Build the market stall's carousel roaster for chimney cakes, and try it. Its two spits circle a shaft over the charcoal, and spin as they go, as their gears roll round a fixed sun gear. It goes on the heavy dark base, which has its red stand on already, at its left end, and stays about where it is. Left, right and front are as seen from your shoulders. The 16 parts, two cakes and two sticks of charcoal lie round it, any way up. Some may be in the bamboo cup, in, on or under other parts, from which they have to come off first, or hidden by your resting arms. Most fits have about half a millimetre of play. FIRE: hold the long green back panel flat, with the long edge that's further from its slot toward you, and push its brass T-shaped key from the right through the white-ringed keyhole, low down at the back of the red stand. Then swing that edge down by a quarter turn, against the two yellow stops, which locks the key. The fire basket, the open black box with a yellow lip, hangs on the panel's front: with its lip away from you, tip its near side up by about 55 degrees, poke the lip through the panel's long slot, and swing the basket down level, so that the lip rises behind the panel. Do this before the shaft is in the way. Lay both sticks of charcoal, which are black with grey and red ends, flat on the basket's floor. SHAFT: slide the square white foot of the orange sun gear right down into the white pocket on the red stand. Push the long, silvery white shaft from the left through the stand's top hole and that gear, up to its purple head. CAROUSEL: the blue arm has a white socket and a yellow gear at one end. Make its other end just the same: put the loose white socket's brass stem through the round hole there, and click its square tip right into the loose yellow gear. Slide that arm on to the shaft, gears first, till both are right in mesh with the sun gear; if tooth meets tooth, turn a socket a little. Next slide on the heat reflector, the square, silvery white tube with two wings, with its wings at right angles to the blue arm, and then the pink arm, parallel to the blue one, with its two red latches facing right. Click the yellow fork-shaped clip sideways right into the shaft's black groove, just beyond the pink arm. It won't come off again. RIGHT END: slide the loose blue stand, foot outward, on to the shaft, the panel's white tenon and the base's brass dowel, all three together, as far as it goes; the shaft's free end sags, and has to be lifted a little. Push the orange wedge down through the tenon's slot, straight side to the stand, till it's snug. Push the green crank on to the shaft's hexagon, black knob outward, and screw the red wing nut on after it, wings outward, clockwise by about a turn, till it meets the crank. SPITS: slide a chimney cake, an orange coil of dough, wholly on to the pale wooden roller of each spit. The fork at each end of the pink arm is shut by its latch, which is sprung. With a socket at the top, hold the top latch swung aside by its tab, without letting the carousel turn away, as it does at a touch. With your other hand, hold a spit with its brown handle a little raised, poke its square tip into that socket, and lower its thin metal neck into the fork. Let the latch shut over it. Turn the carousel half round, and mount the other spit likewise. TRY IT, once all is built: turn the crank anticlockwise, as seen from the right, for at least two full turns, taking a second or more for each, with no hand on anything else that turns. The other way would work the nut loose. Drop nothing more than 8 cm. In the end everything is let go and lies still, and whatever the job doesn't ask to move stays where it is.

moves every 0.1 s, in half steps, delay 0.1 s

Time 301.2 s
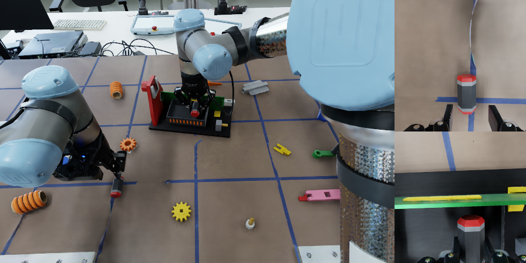C550 R495641389502600502599498484029 L437638325500600501400500496044

R502520502
R502510500
R502504500
hold
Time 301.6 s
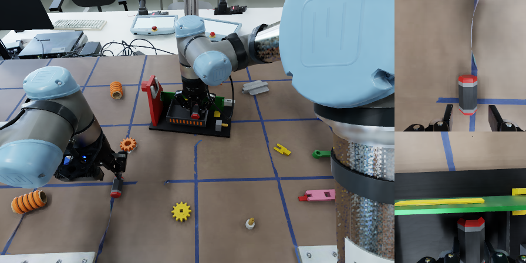C550 R495644390502600502599498484029 L438638325500600501400500496044

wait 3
L500516502
L500532502498498500500
L500550502
L500562500
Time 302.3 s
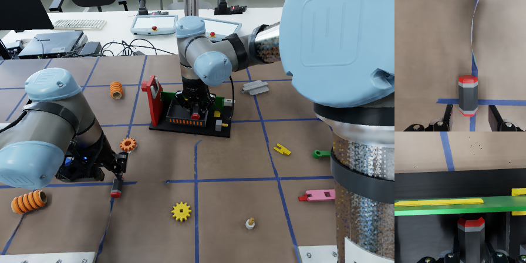C550 R496645390502600502599498483029 L438641325500600500400500496044

L500566500
L500566500
L500560500
L500552500
